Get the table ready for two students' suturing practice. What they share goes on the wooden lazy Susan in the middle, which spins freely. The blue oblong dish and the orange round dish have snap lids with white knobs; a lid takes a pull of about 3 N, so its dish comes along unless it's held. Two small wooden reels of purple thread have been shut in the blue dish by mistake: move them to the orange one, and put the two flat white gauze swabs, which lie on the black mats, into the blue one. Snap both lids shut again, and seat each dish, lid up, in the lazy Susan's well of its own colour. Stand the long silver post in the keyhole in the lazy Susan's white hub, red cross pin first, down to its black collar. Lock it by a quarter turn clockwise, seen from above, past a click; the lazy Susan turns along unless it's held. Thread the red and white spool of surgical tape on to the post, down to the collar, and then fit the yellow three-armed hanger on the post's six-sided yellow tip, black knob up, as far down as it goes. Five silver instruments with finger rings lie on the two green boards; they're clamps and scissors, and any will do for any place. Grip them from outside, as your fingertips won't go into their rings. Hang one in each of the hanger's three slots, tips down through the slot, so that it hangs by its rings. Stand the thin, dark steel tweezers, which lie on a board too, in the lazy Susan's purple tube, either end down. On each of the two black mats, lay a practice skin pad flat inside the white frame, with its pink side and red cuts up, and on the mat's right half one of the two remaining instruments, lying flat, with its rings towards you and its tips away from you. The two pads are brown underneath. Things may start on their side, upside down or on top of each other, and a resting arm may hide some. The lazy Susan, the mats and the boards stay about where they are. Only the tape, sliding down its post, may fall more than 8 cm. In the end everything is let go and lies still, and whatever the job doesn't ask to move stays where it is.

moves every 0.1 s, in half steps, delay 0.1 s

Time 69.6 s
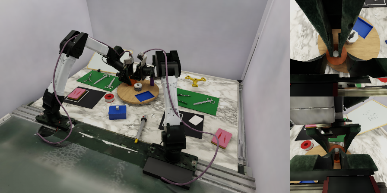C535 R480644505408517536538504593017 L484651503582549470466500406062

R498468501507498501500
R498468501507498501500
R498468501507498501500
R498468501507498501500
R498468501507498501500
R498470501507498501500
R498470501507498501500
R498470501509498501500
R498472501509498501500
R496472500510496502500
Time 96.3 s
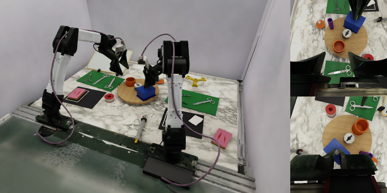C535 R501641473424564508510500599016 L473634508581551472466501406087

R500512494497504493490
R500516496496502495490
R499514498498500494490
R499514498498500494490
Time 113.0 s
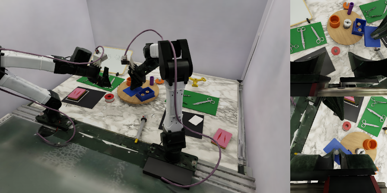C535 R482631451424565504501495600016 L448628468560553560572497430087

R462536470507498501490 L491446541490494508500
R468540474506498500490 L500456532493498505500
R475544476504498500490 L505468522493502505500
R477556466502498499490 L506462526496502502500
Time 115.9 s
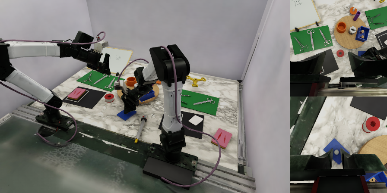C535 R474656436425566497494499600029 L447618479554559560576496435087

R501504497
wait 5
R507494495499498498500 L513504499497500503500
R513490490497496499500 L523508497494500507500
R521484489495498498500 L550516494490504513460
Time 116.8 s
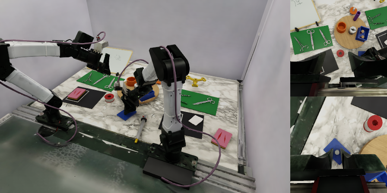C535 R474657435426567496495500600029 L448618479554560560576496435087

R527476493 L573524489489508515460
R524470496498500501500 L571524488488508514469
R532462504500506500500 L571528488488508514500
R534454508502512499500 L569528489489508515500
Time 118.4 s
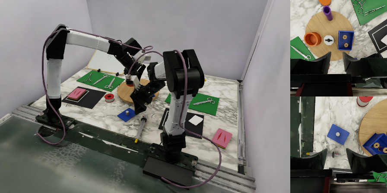C535 R492647430433574511525508596072 L492635475545583534559501419046

R555488477488538492500 L572546485489510511500
R565486473489546489500 L572552485491510510487
R571484473488552488500 L560556484491510510487
R578488468488556486500 L538544486494506507491
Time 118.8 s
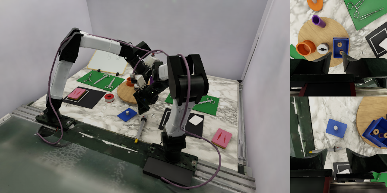C535 R499646427439577520542510590072 L503641476544585530556500417038

R579492467486560486500 L524530490495504504500
R581498466486560486500 L505516491
R580502464483560485500 L499508492499500503500
R580504464485560485500 L497508493
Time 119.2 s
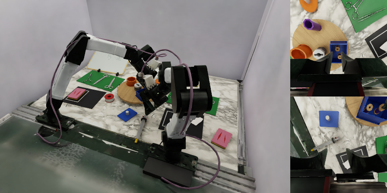C535 R510644423451581532565510576072 L507645476543586528555500416033

R579504465486560486500 L497508493
R580506464486560486500 L498508490
R581508466488560486500 L498508490
R580512469488560486500 L498508490
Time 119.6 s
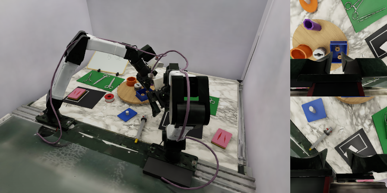C535 R520644419466585539583509554072 L507645476543586528555500416033

R580516469489558485500 L498508490
R581516475492558486500 L498508490
R575516482495552487500 L498508490
R560512488497542488500 L497508493
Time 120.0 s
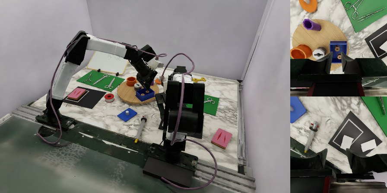C535 R531647415482589542595505529072 L507645476543586528555500416033

R548512491498534490500 L496508495
R541510494501528491500 L496506500
R538508497501524493500 L496506500
R534506499504522494500 L496506500
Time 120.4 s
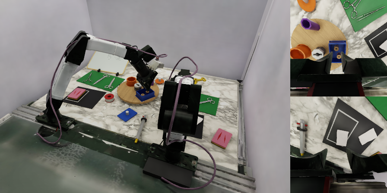C535 R536650412491591540599503515072 L507645475543586528554500416033

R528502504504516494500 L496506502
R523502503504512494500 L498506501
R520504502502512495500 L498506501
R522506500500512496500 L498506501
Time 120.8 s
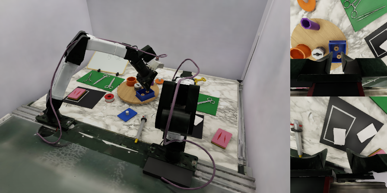C535 R539651411494592539600503509072 L507645475542586527554500416033

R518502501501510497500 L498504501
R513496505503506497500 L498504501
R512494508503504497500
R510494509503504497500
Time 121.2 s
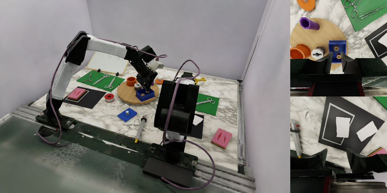C535 R539652410495592539600503506072 L507645475542587527554500416033

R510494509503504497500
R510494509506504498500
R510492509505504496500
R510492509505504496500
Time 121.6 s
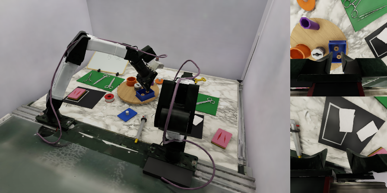C535 R539652410495592538600503506072 L507645475542587527554500416033

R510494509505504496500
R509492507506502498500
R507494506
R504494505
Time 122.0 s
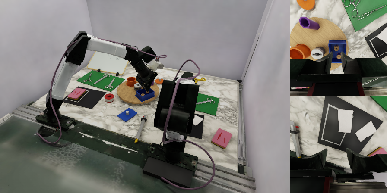C535 R540652410497592539600502505072 L506646474542587527554500416033

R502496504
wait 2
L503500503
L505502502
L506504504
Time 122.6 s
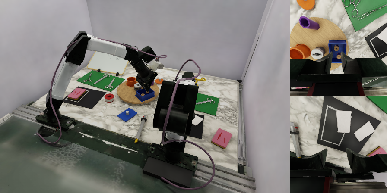C535 R541652411497591540600501504072 L506646474542587527554500416033

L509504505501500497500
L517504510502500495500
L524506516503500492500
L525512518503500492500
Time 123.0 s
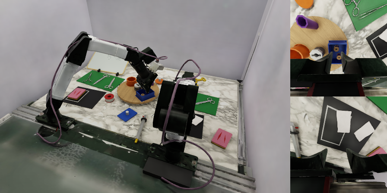C535 R541652411497591540600501504072 L507648475541587527554500416033

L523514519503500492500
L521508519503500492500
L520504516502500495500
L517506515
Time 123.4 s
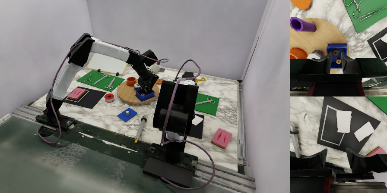C535 R541652411497591540600501505072 L508652475541587527554500416033

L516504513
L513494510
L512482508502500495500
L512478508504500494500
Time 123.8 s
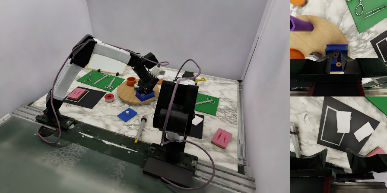C535 R541651411497591541600501505072 L508655475540588526554501416033

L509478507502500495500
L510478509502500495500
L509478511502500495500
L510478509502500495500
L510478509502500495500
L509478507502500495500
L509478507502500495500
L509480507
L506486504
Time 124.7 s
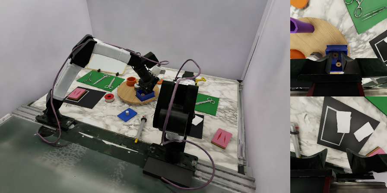C535 R541651411497591541600501505072 L509654476541587527554500416033

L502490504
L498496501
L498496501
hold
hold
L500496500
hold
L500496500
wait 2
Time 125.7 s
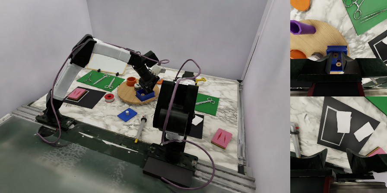C535 R541651411497591541600501505072 L510653476541587527555500416033

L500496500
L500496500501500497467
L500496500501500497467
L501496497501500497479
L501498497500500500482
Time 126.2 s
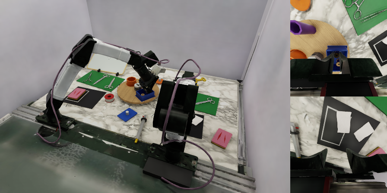C535 R541651411497591541600501505072 L510653476541587527555500416019

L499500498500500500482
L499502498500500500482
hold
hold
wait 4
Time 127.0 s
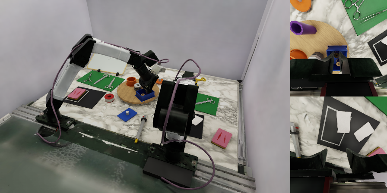C535 R541651411497591541600501505072 L510652476542587527555500416019

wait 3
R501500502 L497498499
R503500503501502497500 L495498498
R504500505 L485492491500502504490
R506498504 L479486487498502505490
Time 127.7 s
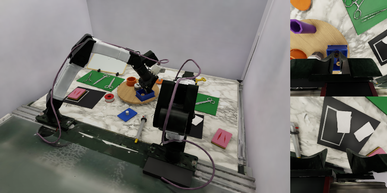C535 R541652411497591540600501505072 L509653476542587527555500416019

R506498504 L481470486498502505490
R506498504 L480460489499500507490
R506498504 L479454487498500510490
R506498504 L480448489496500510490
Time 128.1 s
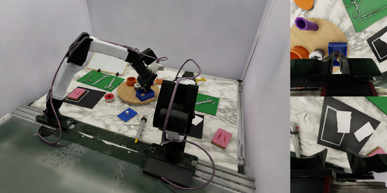C535 R541652411497591540600501505072 L507649475541587527555500416019

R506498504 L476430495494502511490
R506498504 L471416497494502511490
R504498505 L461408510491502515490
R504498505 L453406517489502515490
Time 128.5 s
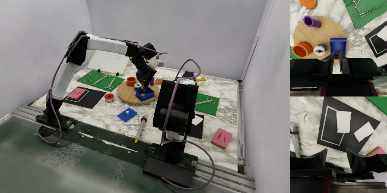C535 R541651411497591540600501505072 L505640474538589526554501416019

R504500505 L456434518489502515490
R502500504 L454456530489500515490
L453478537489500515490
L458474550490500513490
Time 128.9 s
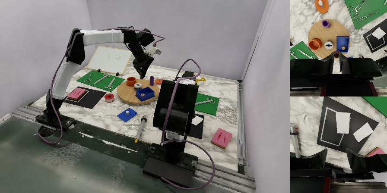C535 R541651411498591541600500504072 L500625480537589526556501417019

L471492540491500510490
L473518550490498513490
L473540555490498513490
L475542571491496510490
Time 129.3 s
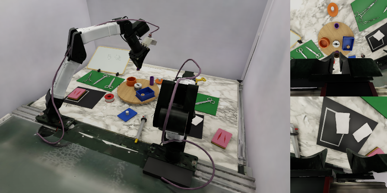C535 R542651412498591541600500504072 L496618489537589527559500420019

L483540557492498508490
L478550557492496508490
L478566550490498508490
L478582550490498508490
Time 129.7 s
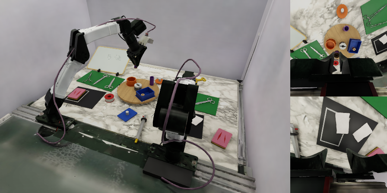C535 R542651412498591541600500504072 L491619500535589529564500423019

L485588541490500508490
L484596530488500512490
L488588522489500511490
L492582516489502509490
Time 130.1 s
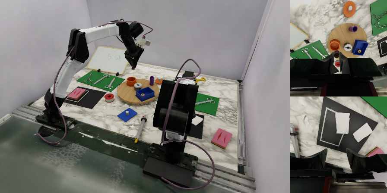C535 R542651412498591541600500504072 L487625506532590528566500424019

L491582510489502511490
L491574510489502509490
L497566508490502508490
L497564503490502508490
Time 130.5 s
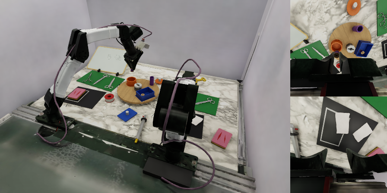C535 R542651412498591541600500504072 L486630508530591528566501425019

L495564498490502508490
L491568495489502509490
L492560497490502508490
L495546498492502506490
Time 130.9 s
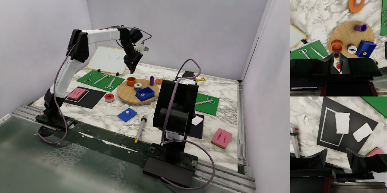C535 R542651412498591541600500504072 L484635508528592526566501425019

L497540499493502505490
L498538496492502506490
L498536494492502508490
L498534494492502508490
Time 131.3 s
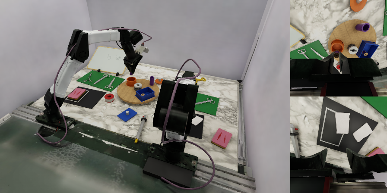C535 R542651412498591541600500504072 L484636508528592526567501425019

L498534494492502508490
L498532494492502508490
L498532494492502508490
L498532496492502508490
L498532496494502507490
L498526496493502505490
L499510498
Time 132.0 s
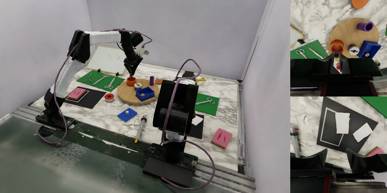C535 R542651412498591541600500504072 L484640507525594524566501425019

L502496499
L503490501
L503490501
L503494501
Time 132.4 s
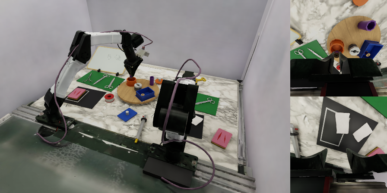C535 R542651412498591541600500504072 L484641507525594522566500425019

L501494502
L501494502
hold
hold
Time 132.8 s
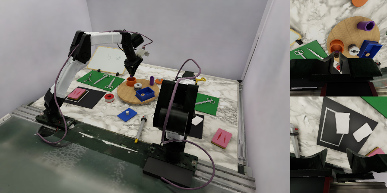C535 R542651412498591541600500504072 L484641507525594522566500425019

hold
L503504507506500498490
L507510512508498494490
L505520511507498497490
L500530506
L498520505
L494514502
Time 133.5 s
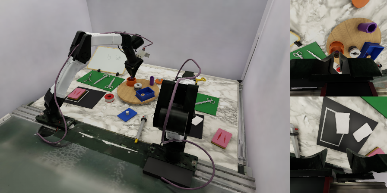C535 R542651412498591541600500504072 L485644508526594523566500425019

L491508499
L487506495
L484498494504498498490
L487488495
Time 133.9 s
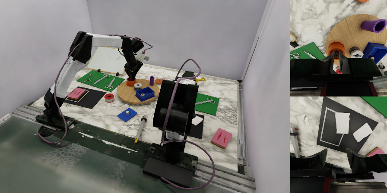C535 R542651412498591541600500504072 L483649506525595521566500425019

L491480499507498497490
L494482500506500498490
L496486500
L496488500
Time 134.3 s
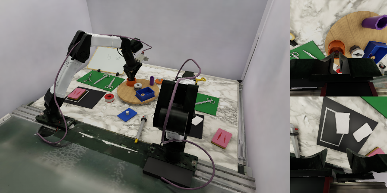C535 R542651412498591541600500504072 L483648506525594521566500425019

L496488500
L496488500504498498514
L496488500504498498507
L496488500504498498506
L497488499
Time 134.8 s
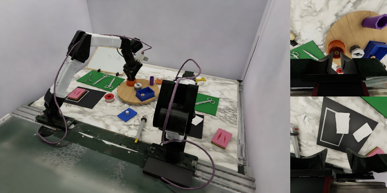C535 R542651412498591541600500504072 L482648506525594522566500425027

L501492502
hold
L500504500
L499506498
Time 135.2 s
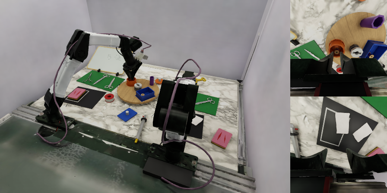C535 R542651412498591541600500504072 L482646506526594523566500425026

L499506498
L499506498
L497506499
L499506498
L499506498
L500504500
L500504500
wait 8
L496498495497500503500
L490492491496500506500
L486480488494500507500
